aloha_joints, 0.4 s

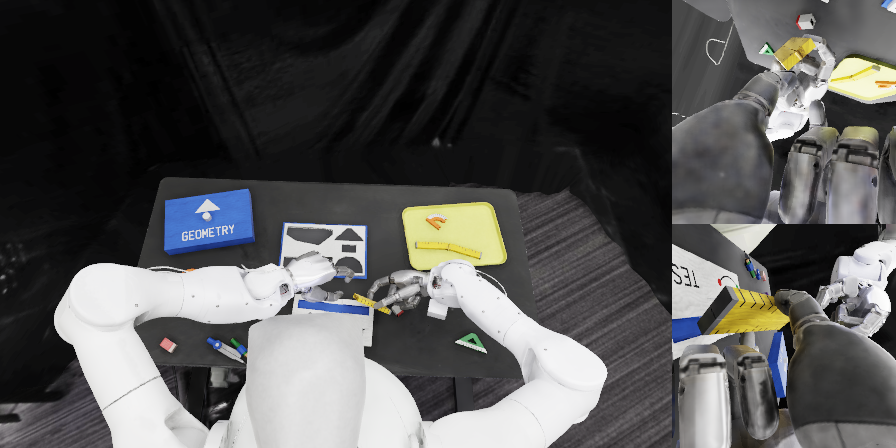R joints 59 -59 3 85 -34 39 -3, 341 -134 112, -57 81 -14, -53 -23 82, 38, tips -47 -74 200, -46 -121 200, -22 -77 99, -3 -78 93, 16 -85 82. L joints 112 -32 -50 112 -72 -34 -3, 367 -49 180, -4 -57 -82, 85 -45 27, 25, tips -48 75 197, -48 107 195, -28 75 100, -8 77 94, 9 86 86. Camera 78 -28 1154, 43 -1 -90, -1 -100 0
[1.952, -0.561, -0.875, 1.955, -1.257, -0.590, -0.061, 0.26, -0.048, 0.075, 0.197, -0.048, 0.107, 0.195, -0.028, 0.075, 0.100, -0.008, 0.077, 0.094, 0.009, 0.086, 0.086, 1.021, -1.024, 0.058, 1.477, -0.599, 0.675, -0.047, 0.40, -0.047, -0.074, 0.200, -0.046, -0.121, 0.200, -0.022, -0.077, 0.099, -0.003, -0.078, 0.093, 0.016, -0.085, 0.082]

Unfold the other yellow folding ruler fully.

[1.952, -0.561, -0.876, 1.956, -1.259, -0.592, -0.062, 0.29, -0.047, 0.076, 0.196, -0.048, 0.107, 0.195, -0.028, 0.075, 0.100, -0.008, 0.077, 0.094, 0.009, 0.086, 0.086, 1.030, -0.989, 0.056, 1.434, -0.551, 0.718, -0.063, 0.31, -0.047, -0.073, 0.200, -0.046, -0.121, 0.200, -0.022, -0.077, 0.099, -0.003, -0.078, 0.093, 0.016, -0.085, 0.082]
